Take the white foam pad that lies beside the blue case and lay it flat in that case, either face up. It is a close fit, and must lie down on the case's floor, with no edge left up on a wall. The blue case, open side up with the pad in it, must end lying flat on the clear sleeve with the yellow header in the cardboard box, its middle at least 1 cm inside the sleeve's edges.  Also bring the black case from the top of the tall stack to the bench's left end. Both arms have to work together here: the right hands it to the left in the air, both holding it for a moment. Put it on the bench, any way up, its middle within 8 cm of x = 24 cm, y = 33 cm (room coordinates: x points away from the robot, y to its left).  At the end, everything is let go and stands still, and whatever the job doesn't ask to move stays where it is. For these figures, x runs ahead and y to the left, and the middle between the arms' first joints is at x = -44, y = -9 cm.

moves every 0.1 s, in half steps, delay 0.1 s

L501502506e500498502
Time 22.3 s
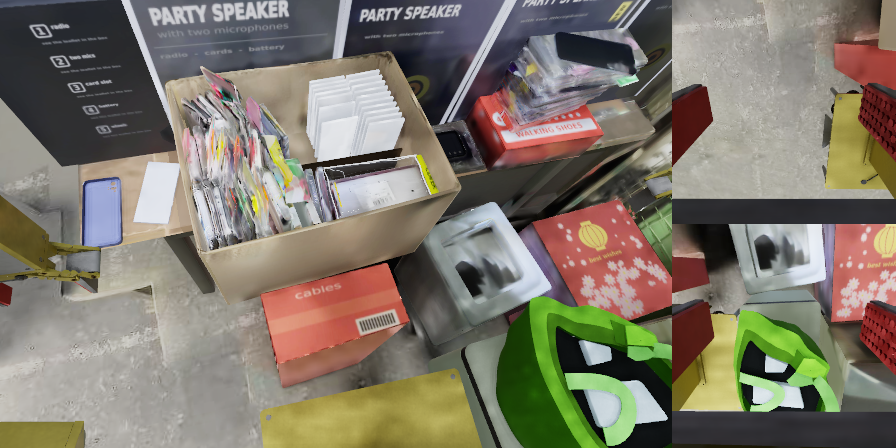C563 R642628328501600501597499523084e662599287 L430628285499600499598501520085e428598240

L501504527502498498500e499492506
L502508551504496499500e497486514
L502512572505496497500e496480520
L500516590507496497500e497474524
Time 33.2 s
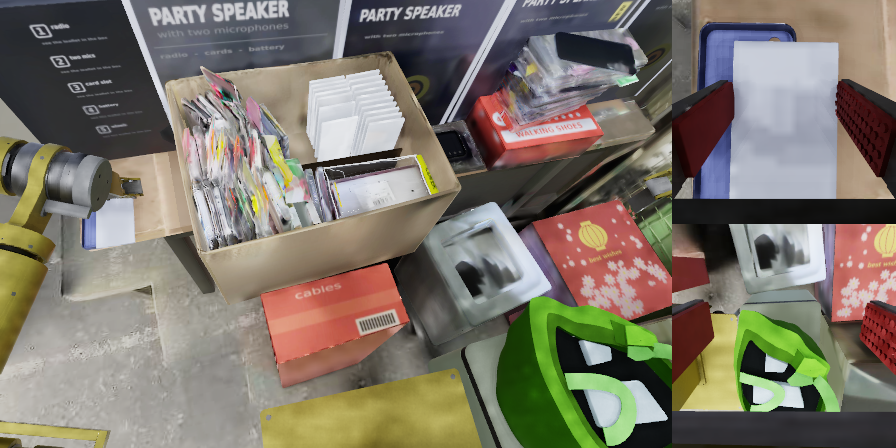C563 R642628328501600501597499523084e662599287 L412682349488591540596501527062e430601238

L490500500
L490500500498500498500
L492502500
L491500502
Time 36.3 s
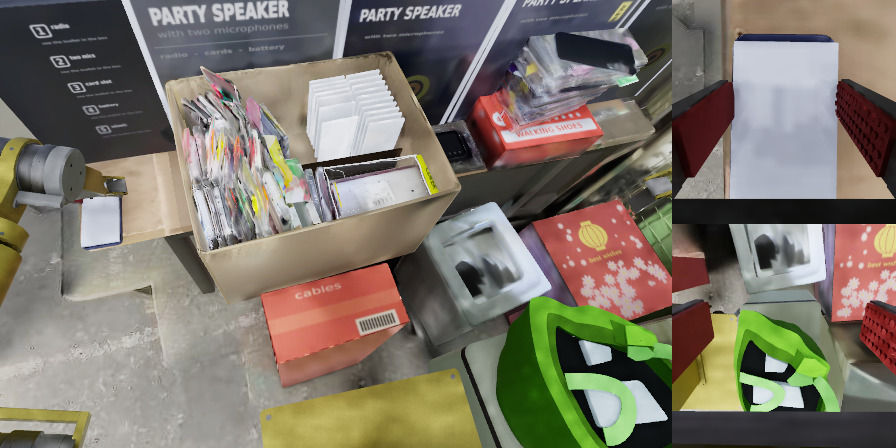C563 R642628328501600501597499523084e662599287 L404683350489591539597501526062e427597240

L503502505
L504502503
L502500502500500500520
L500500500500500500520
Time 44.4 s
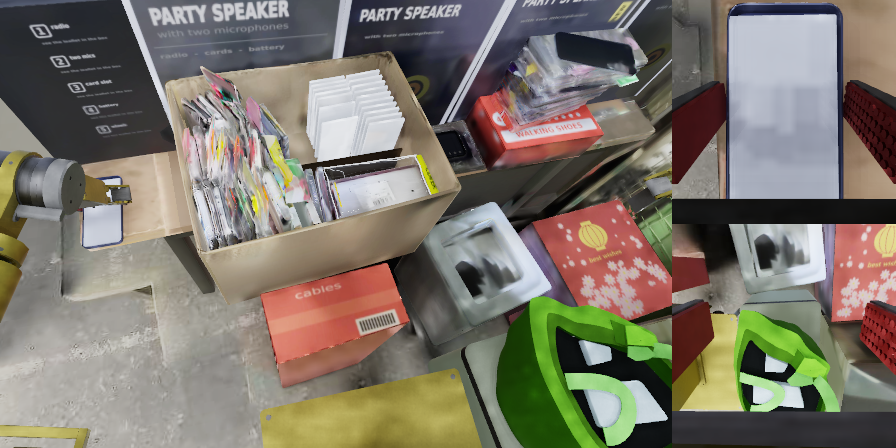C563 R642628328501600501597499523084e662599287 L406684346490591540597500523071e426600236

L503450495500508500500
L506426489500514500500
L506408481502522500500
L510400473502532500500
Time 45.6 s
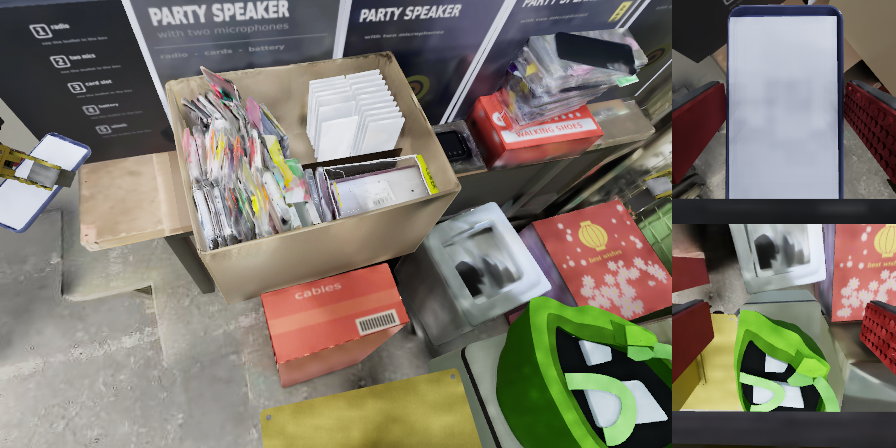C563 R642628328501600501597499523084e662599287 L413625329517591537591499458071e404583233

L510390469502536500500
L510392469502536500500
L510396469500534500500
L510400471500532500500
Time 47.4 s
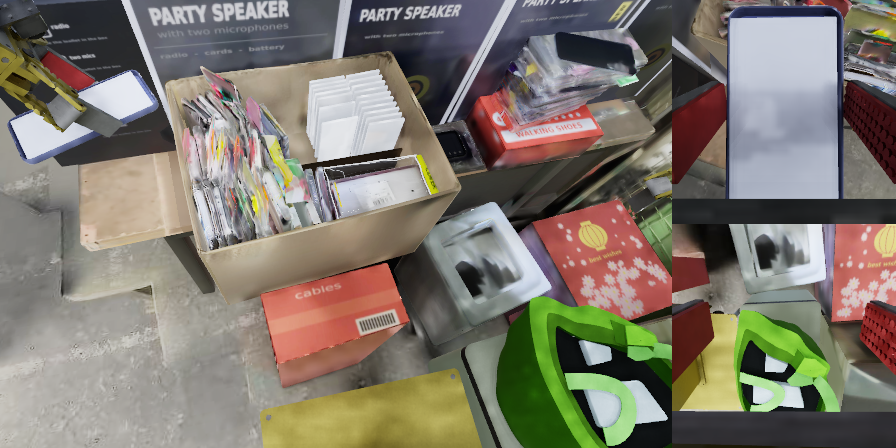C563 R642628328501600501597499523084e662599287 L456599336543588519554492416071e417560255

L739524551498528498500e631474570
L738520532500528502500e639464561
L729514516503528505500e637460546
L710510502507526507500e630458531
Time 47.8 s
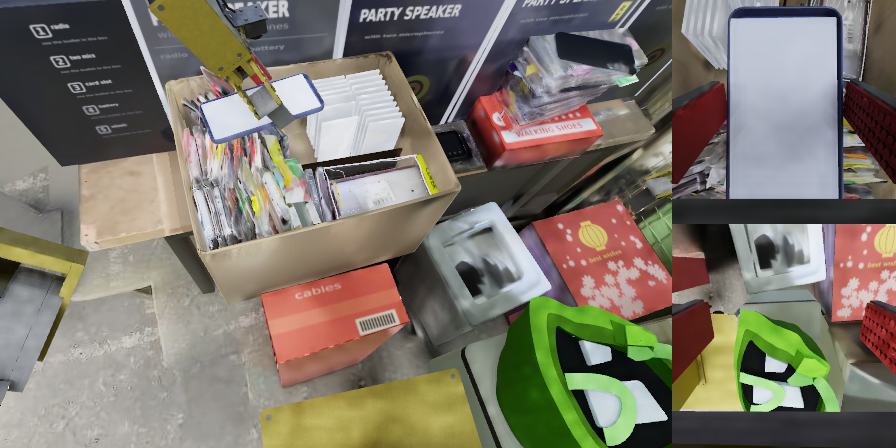C563 R642628328501600501597499523084e662599287 L505604344545588511537492407071e443555268

L681506492507522507500e617460518
L646502487507518507500e598464508
L607500487507514507500e573472501
L561500492505508505500e543484499
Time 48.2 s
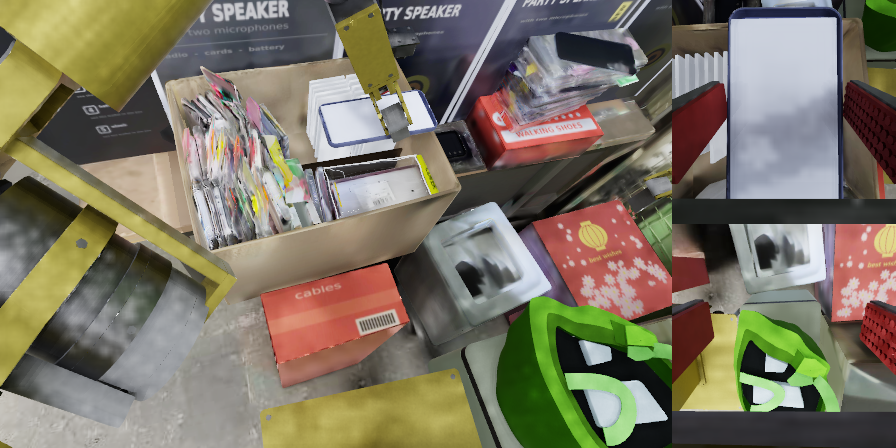C563 R642628328501600501597499523084e662599287 L537605342542590509524499403071e463548271

L523498497e515496499
L504500499
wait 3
L499538504e496518499
L499626506e491556496
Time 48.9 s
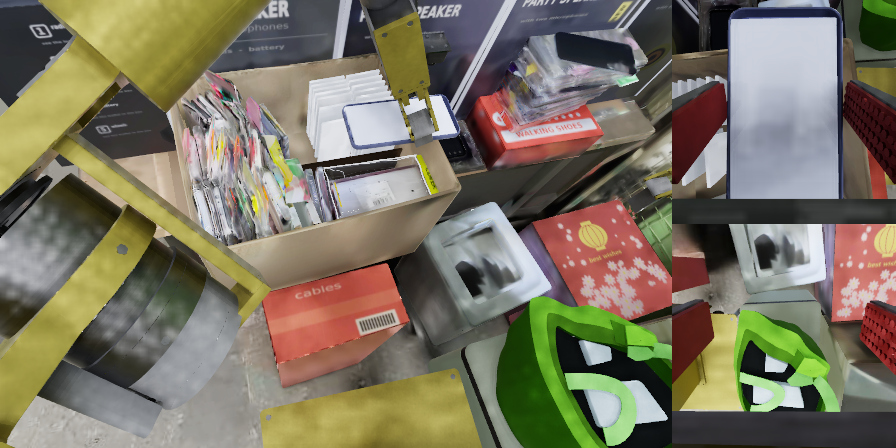C563 R642628328501600501597499523084e662599287 L541607343541590511523501403071e467550271

L497692493497502504500e488584489
L495664483497502505500e496568489
L498576487e497532493
L499516496
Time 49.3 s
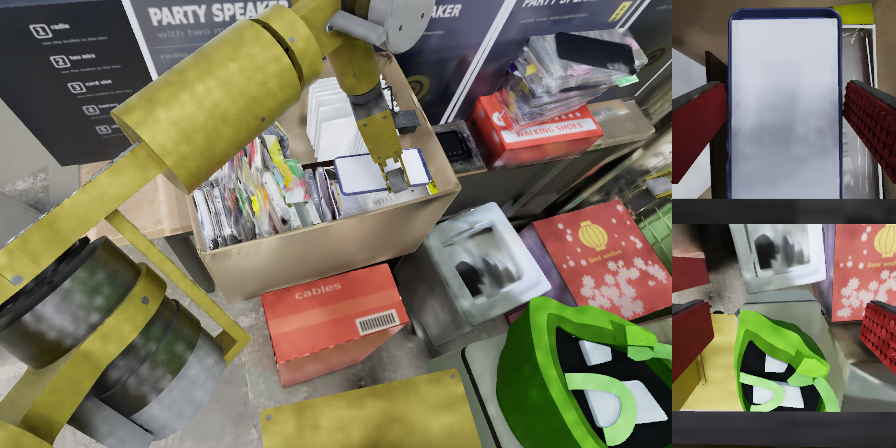C563 R642628328501600501597499523084e662599287 L540636342539591509522500402071e465560269

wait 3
L500502500
L500504500
hold
L500504500
L500506500
L500504500
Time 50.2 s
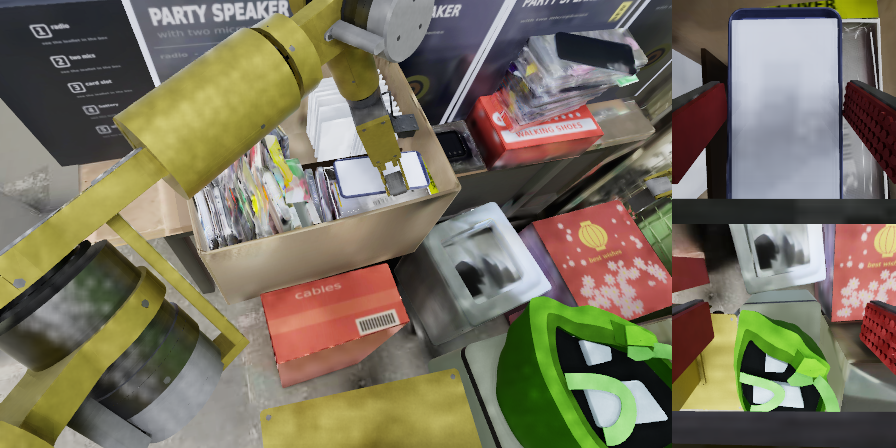C563 R642628328501600501597499523084e662599287 L540637342539591509522501402071e465561269

L500504500
L500504500
hold
L500504500
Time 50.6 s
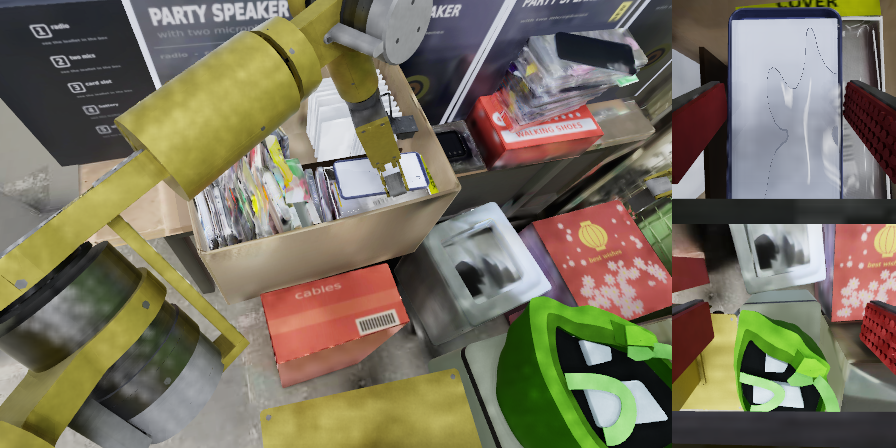C563 R642628328501600501597499523084e662599287 L540637342540591509522500402071e465561269

L500506500
L500504500
L500504500
L500504500
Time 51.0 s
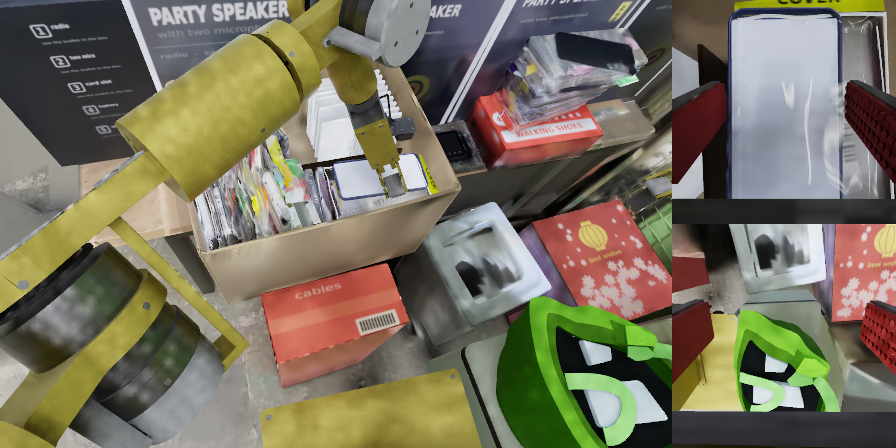C563 R642628328501600501597499523084e662599287 L540638342539591509522500402071e465561269

hold
L500504500
L500506500
L500500500
L500500500
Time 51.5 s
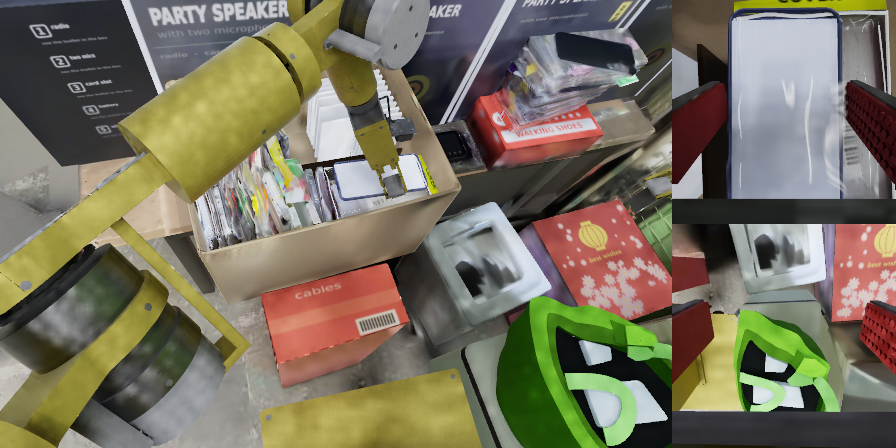C563 R642628328501600501597499523084e662599287 L540639342540591509522500402071e465561269

L500500500
L498498500
L498496500
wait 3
L500500500500500500514
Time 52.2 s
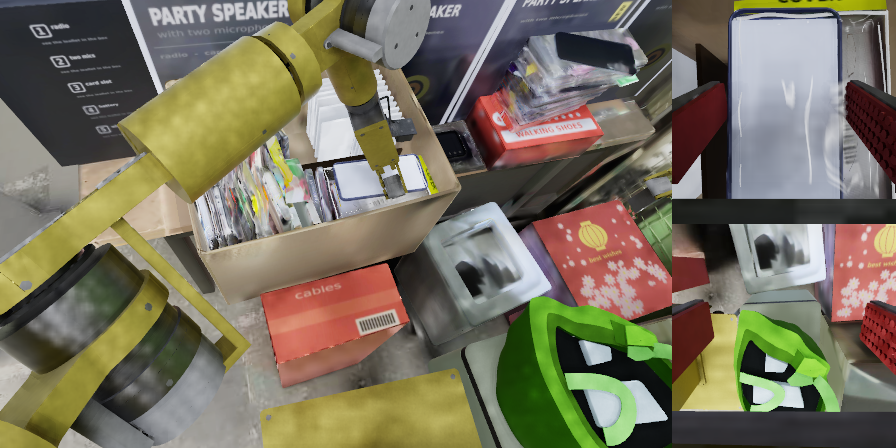C563 R642628328501600501597499523084e662599287 L540639342539591509522500402071e466561269

L500498500500500500513
L500498500500500500511
hold
L500492500
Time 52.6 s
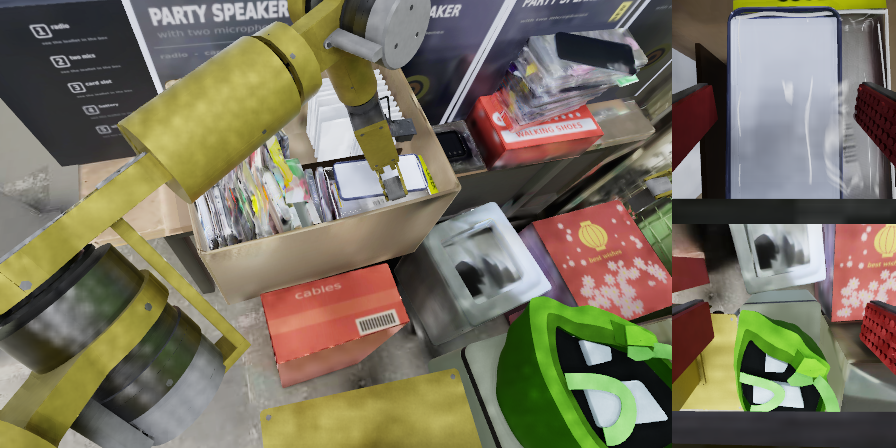C563 R642628328501600501597499523084e662599287 L540639341539591509522500402081e465561269

L500488500
L500484500
L500484500
L500454500
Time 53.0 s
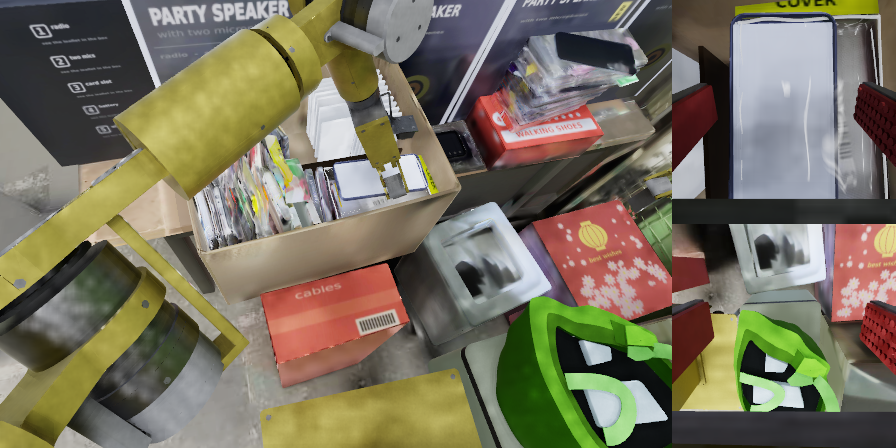C563 R642628328501600501597499523084e662599287 L540637341539592509522500402081e465560269

L500422500
L505404497503500496500
L508400491504500493500
L509400484502500488500
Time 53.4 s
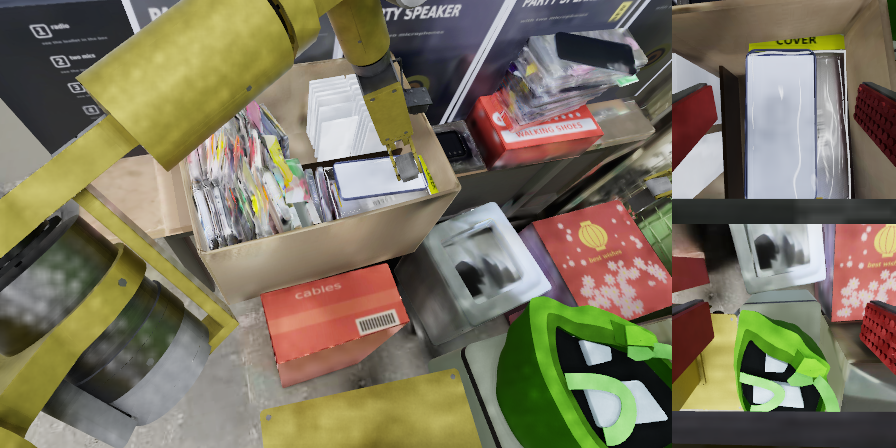C563 R642628328501600501597499523084e662599287 L540618340542590510522500402081e462555270

L511400476503498486500
L511408476505498487500
L511414478505500487500
L508438483502500490500
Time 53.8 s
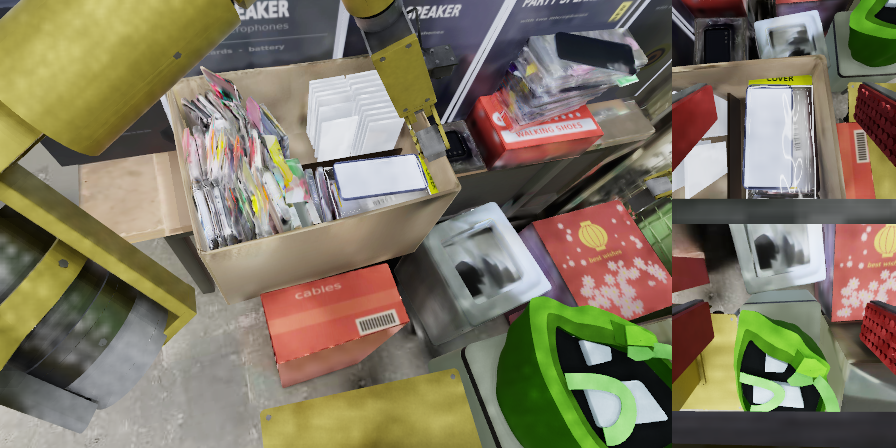C563 R642628328501600501597499523084e662599287 L543600335549586512523500403081e456553271

L504460489501500494500
L503482495
L502494500
hold
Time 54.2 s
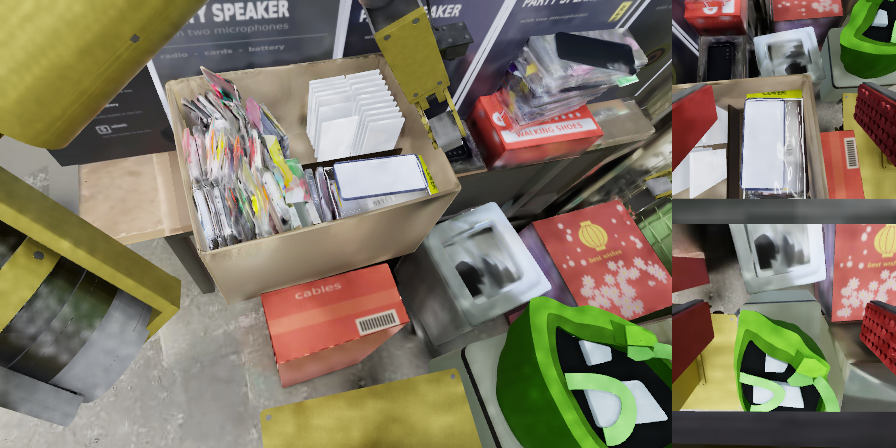C563 R642628328501600501597499523084e662599287 L544593333553584513523500403081e453552271

hold
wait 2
R499500504500502500500e500498502
R499498514500512502500e501494504
R500494529501524504500e504488511
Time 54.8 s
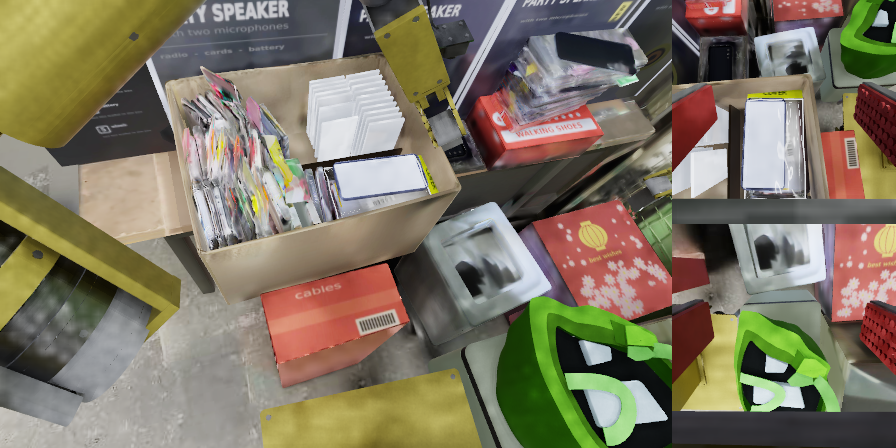C563 R642628329500600501598499521084e662598288 L544593333553584513523500403081e453552271

R499492543501534506500e505482515
R501490553500542508500e506476520
R503486564502550513500e508470522
R506482573501558515500e509466524
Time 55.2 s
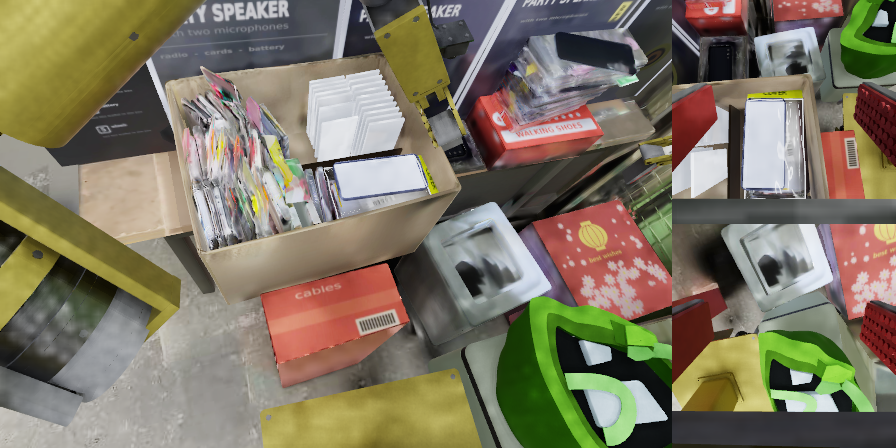C563 R642626339495600502600505493084e663594291 L544593333553584513523500403081e453552271

R506480579499564516500e509460526
R507476585498568520500e510456529
R511472588496570522500e511454527
R513472588495572524500e511452527
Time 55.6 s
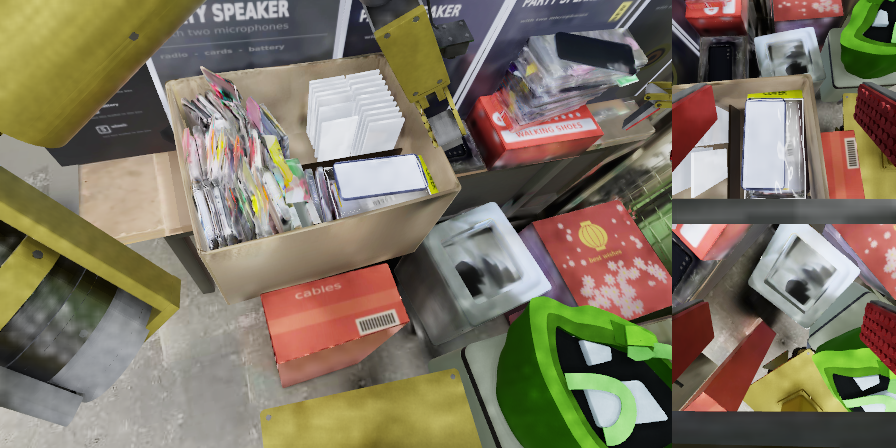C563 R643621358482598507578518440084e666585297 L544593333553584513523500403081e453552271

R515470587494572527500e512454523
R516468583492570529500e512452523
R514466580490568531500e512450521
R511466576490564531500e511452518
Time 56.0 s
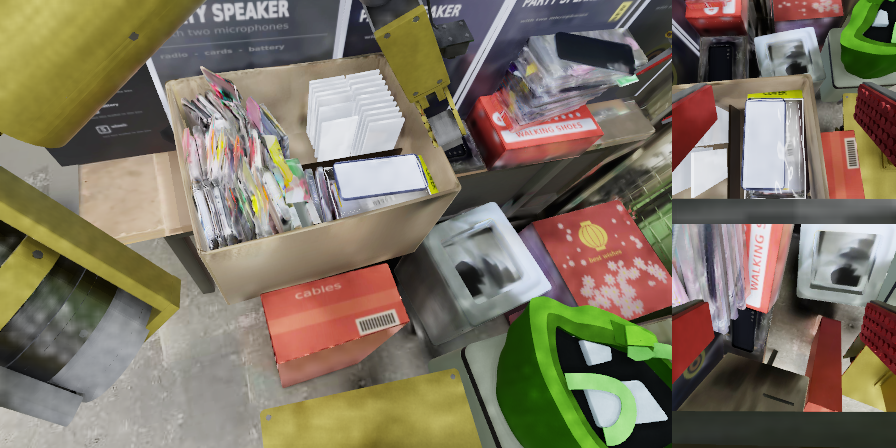C563 R646615377467593515530525408084e668575302 L544593333553584513523500403081e453552271

R511466568488560530500e511456515
R510468559488554530500e510460512
R508470553490548529500e508464510
R505474544491540525500e507470507
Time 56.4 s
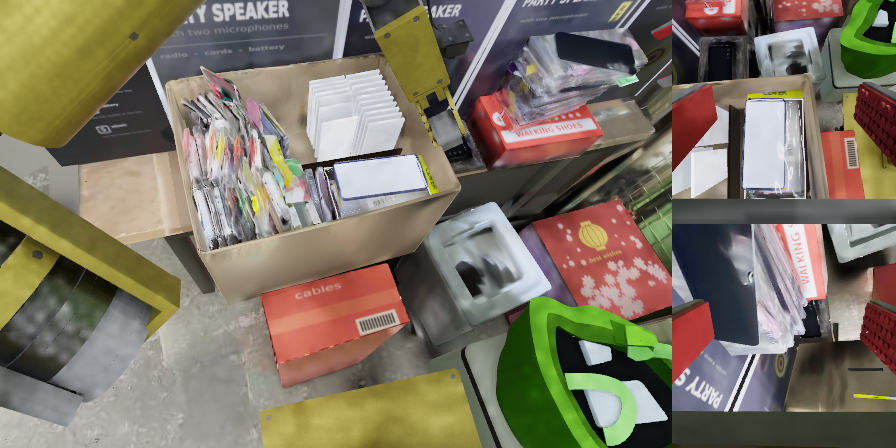C563 R647609389456587522489520403084e670567304 L544593333553584513523500403081e453552271

R503480533490530520500e507472507
R501484525493522515500e507478506
R501490515496512507500e504490503
R501498504e502496500
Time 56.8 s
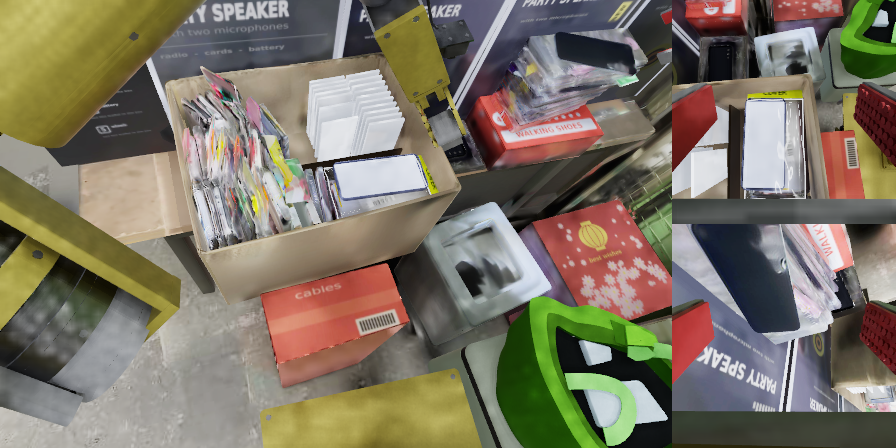C563 R648605396450582527467511406084e671563305 L544593333553584513523500403081e453552271

hold
hold
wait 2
R492504509e500496502
R470518527e493484507
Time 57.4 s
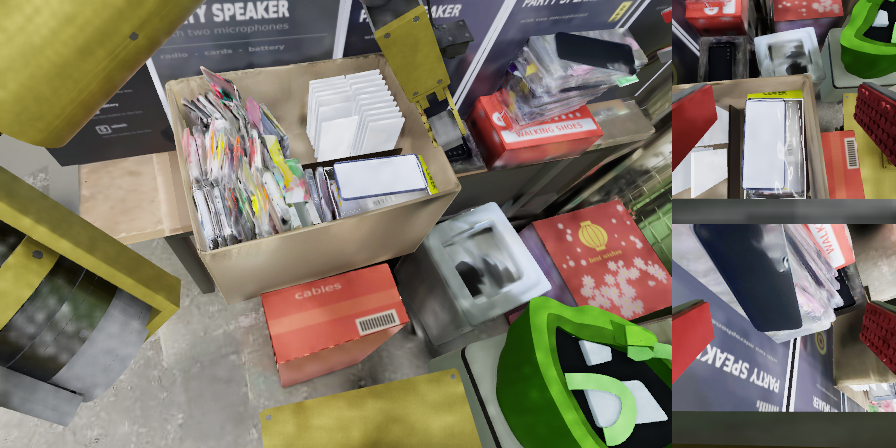C563 R647605396450582527466510407084e671562306 L544593333553584513523500403081e453552271

R448536543501500496500e483472511
R441548551500500492500e479462514
R452552547500502490500e479454514
R470546537500502492500e482464511
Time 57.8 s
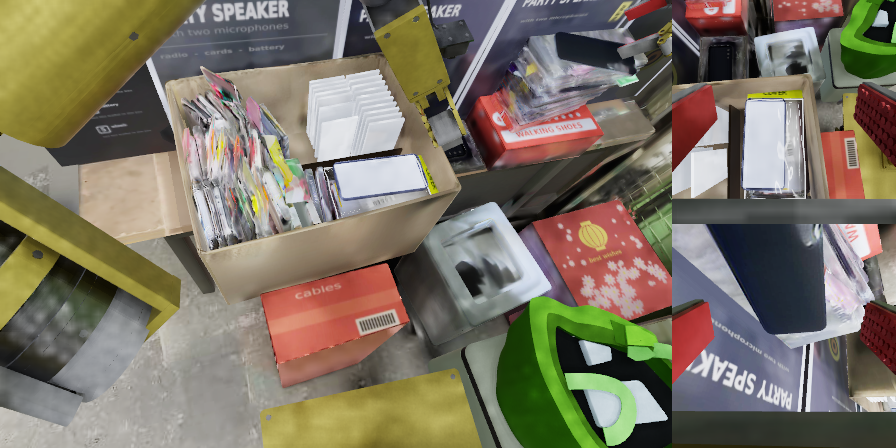C563 R637615407454584529465513407084e668556308 L544593333553584513523500403081e453552271

R483532521501502494500e489474506
R499510506e494498501
R496504499e498498502
Re502490502
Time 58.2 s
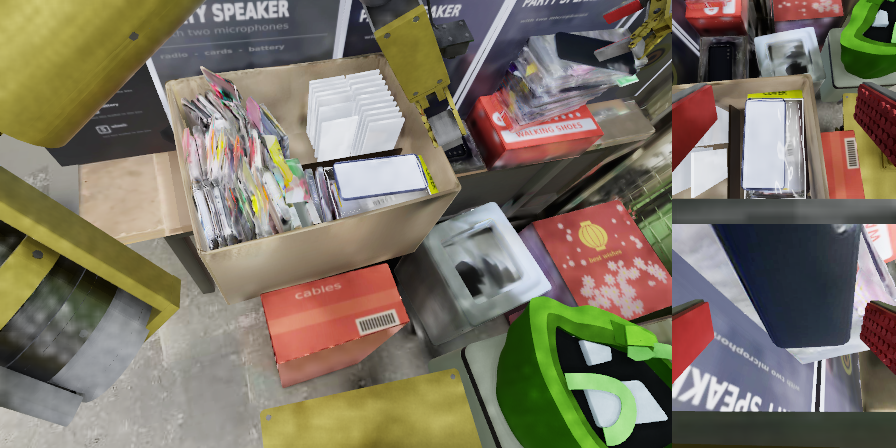C563 R635618410457585530465514408084e666553309 L544593333553584513523500403081e453552271

Re502488502
Re502488502
Re504486503
R500502502500500502500e502486502
R500506502499500504500e502484502
R498504500
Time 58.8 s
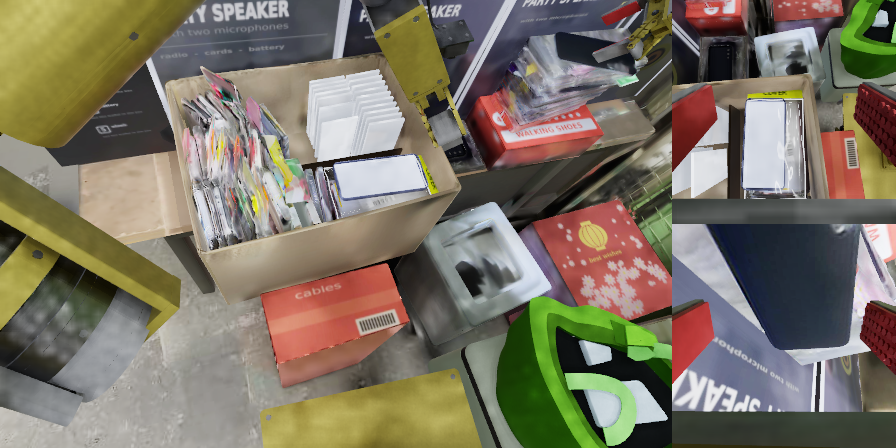C563 R635619410456585529464513408084e666553309 L544593333553584513523500403081e453552271

R500504500499502504500
R500504502
R500506500499500504500e504484503
R498506500e504482503
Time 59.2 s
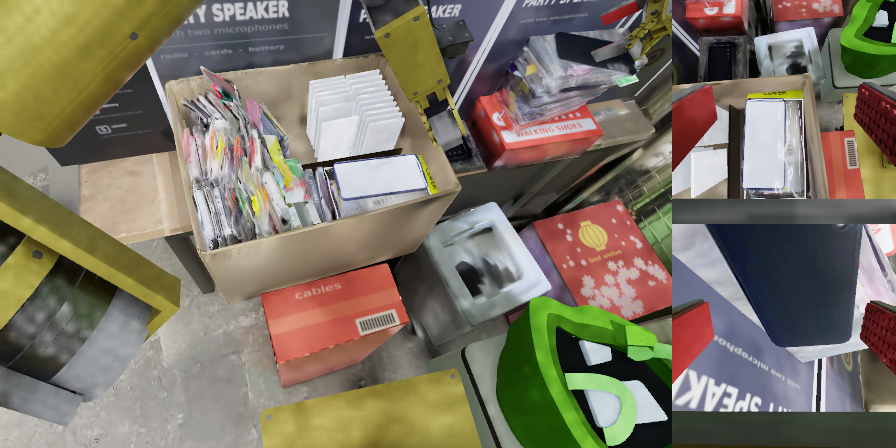C563 R634621410454584529464512408084e666552309 L544593333553584513523500403081e453552271

R498504502
R500506500499500504500
R500506500
R502504500499502504500
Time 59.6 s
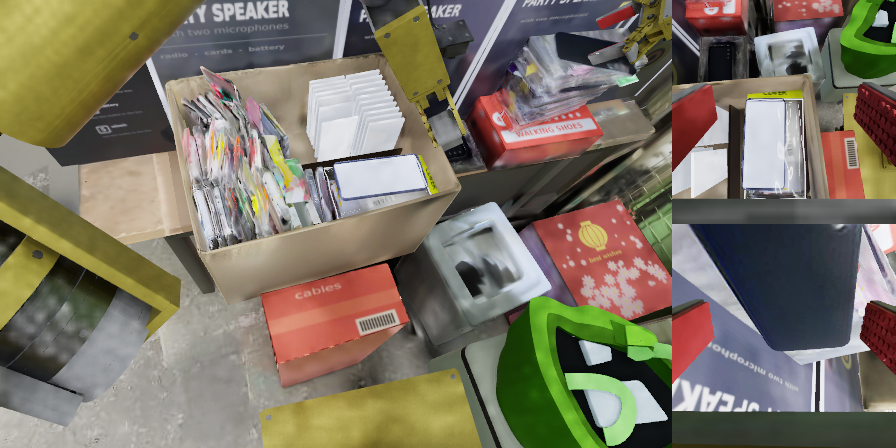C563 R634621410452583529463511408084e666550309 L544593333553584513523500403081e453552271

R500504500
R500506500
R500506500500500502500e504478503
R500504500e505478503
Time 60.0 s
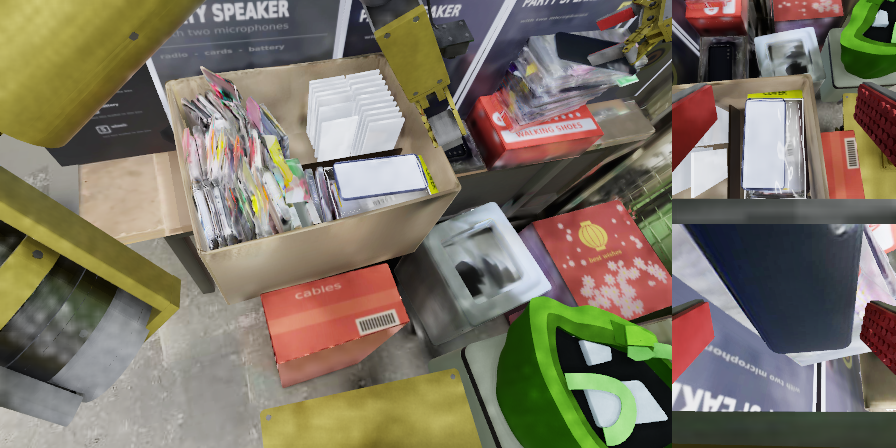C563 R635623410451582529462510408084e666549309 L544593333553584513523500403081e453552271

R494496501e510488502
Re510494500
hold
hold
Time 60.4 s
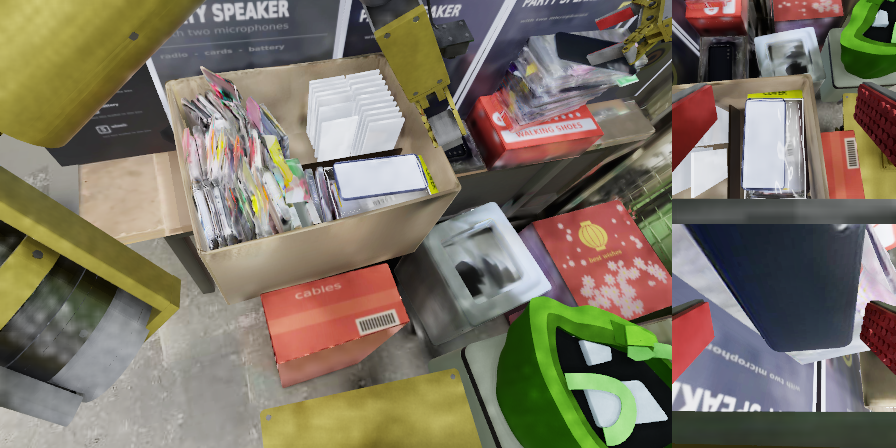C563 R634622410450582529463510408084e666548309 L544593333553584513523500403081e453552271

hold
hold
hold
R496508499
R493518496
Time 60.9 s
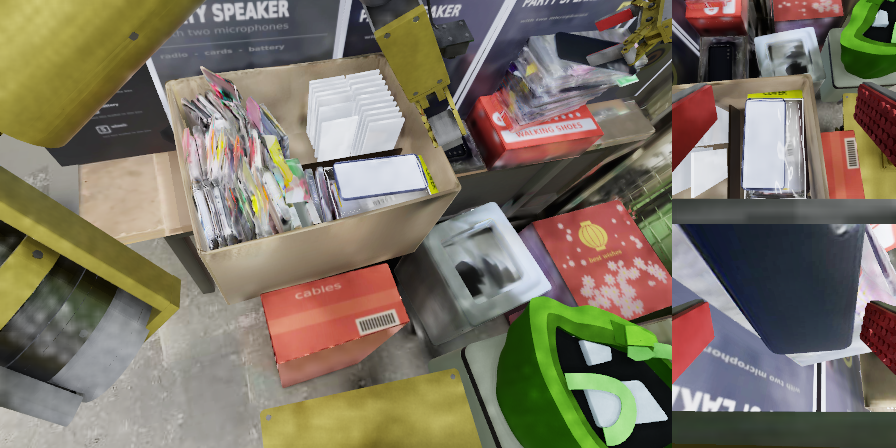C563 R634622410450582529462510408084e666548309 L544593333553584513523500403081e453552271

R495516497
R496514497e498508500
R502508500
R505502505e512472502
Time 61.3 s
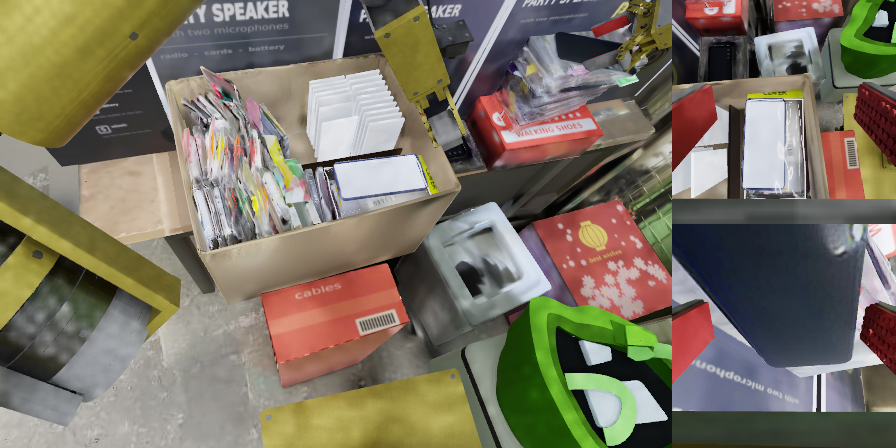C563 R633625410451582529462510408084e665551309 L544593333553584513523500403081e453552271

R507498504500500500494
R502498500500500500494
R500500500500500500488
R500500500500500500488
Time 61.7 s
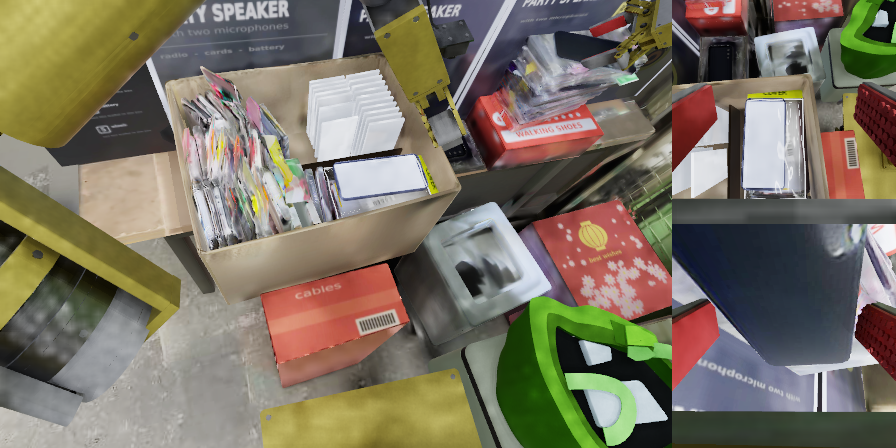C563 R633625410450581529462510408079e665547309 L544593333553584513523500403081e453552271

R500500500500500500494e512496500
R500500500500500500494e514496501
R500490498500498500494e514492501
R501480496500498500504e514490501
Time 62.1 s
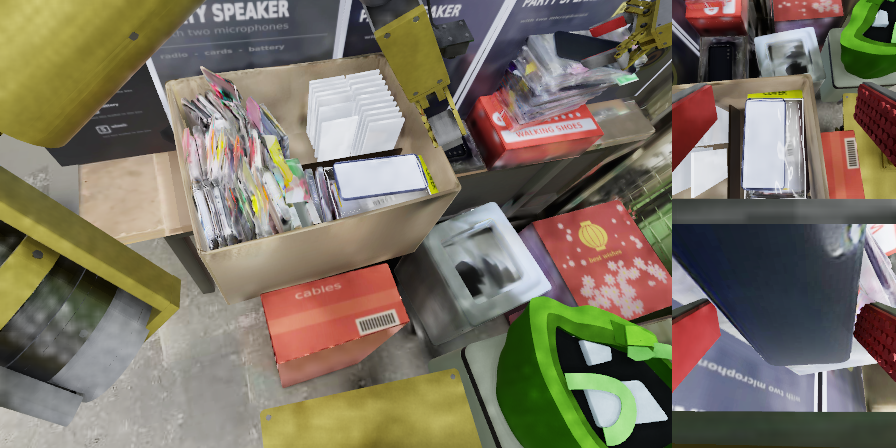C563 R634625410450582529462510408079e665548309 L544593333553584513523500403081e453552271

R500458488e506486501
R493444484e487564493
R492460490e494570491
R498470471e492562488
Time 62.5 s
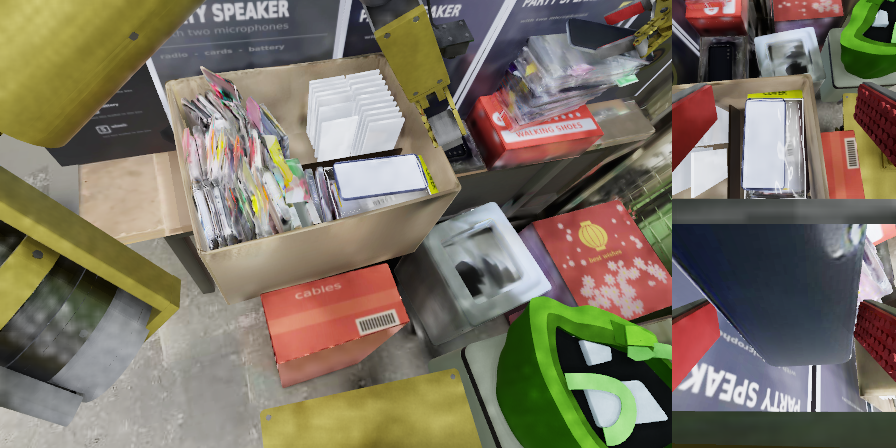C563 R634616407450582529463510408079e663555308 L544593333553584513523500403081e453552271

R499448455
R495468473
R497494495
hold
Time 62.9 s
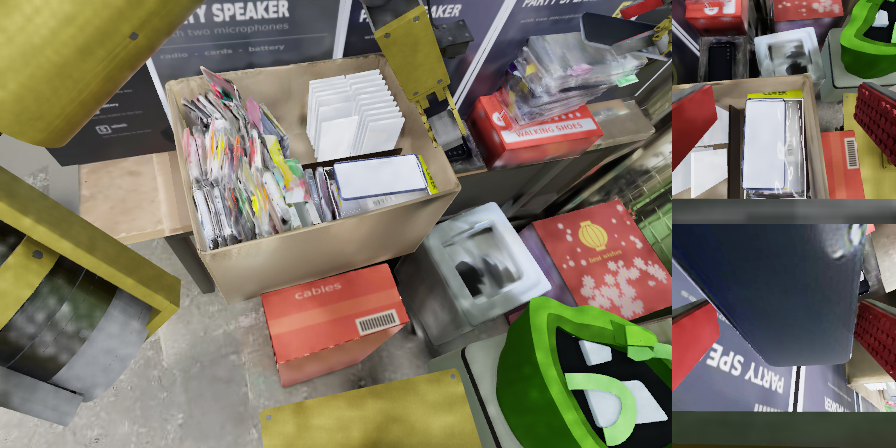C563 R634609401450582529463510408079e662563307 L544593333553584513523500403081e453552271

hold
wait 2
R491502496e496506499
R466508489499498504500e487520495
R429516475499492506500e475536491
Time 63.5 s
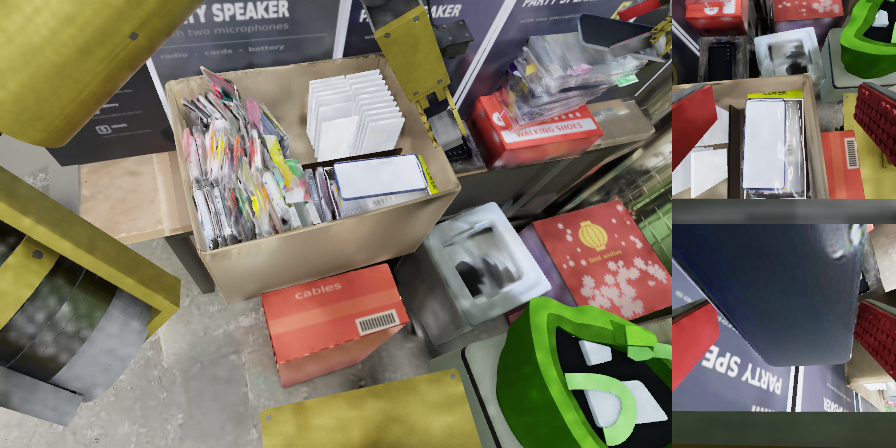C563 R631610400449581529463509408079e660566306 L544593333553584513523500403081e453552271

R398520459498488508500e465552483
R373524441498486512500e456568475
R355524421497484516500e450576465
R345520401496480518500e446582454
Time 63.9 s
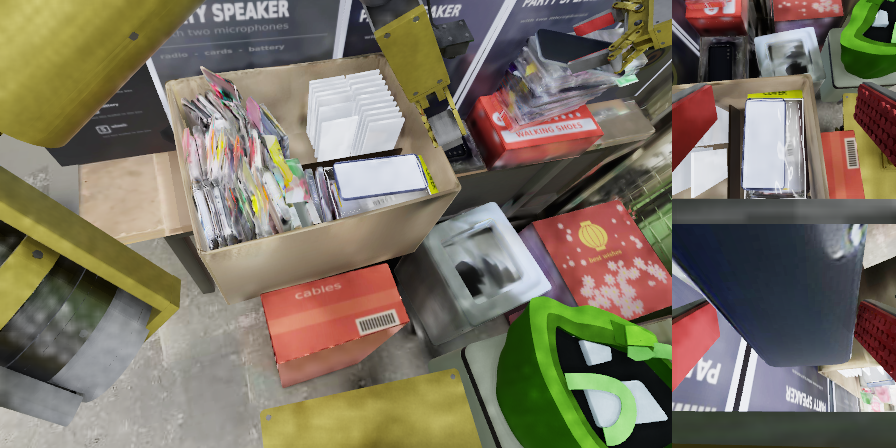C563 R609613391441578523470506405079e653576302 L544593333553584513523500403081e453552271

R342512382496478522500e445580448
R349502369495480524500e445580440
R364492364495482524500e448572436
R381484365493482523500e452562435
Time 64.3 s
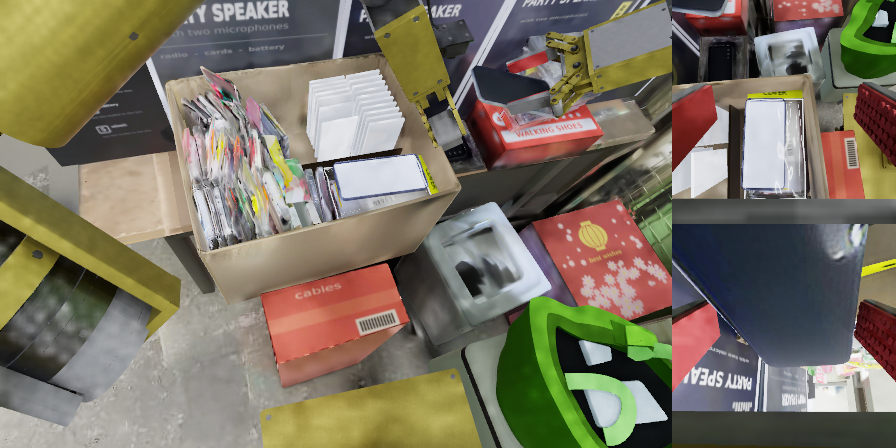C563 R577614366427568511484499401079e642592291 L544593333553584513523500403081e453552271

R401476374493484523500e459550441
R426472393496486520500e466540448
R449478420497490516500e473526460
R471486453496494509500e484516476
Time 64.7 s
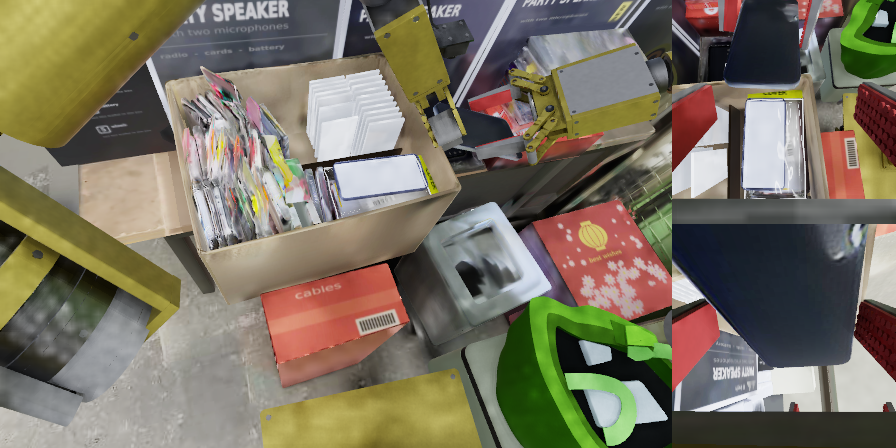C563 R557608340416555500496494400079e634602279 L544593333553584513523500403081e453552271

R489494482e496506491
R499498496
hold
hold
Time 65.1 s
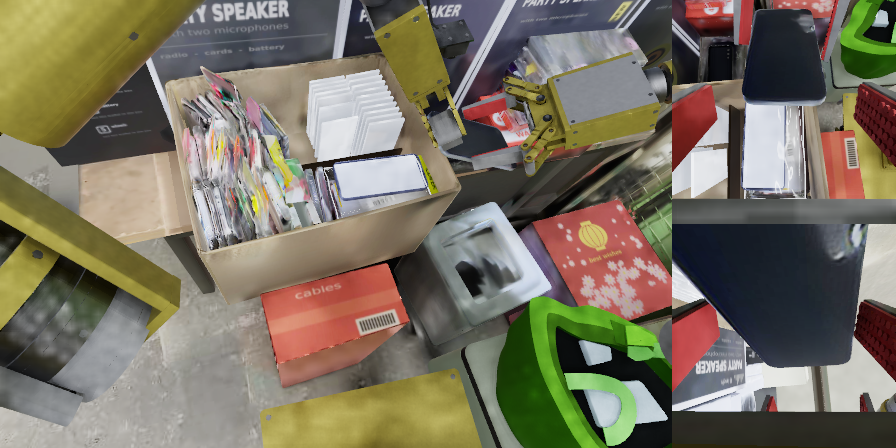C563 R556608338415553498497492400079e632603278 L544593333553584513523500403081e453552271

hold
R482482496502498500500
R463460490
R467462491e516490520
R479474494e536496522
R493490496
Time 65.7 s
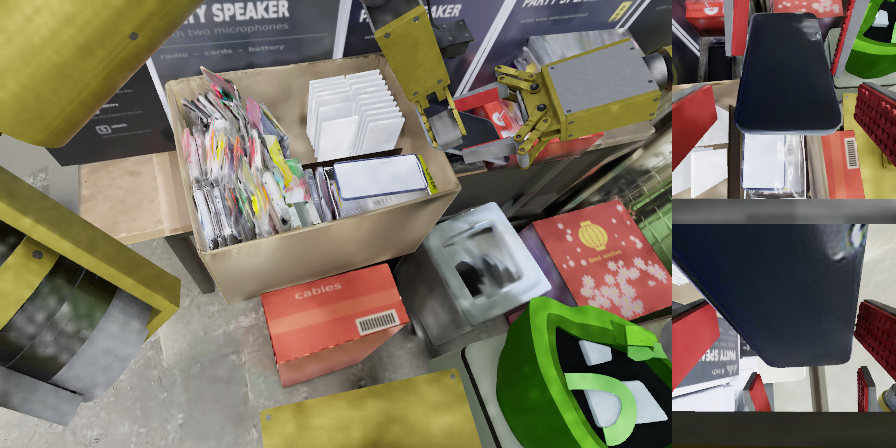C563 R550601336415553498498492400079e633602279 L544593333553584513523500403081e453552271

R492490498
R496494499e524498511
Re525500509
R504504501
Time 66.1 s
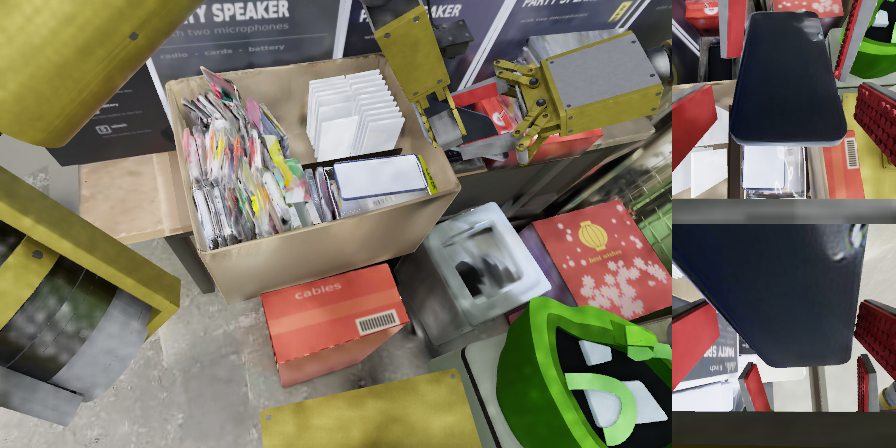C563 R549599336415553498498493400079e636601281 L544593333553584513523500403081e453552271

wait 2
R500496500
R500494500
R498494500e532496515
R498494500e540496516
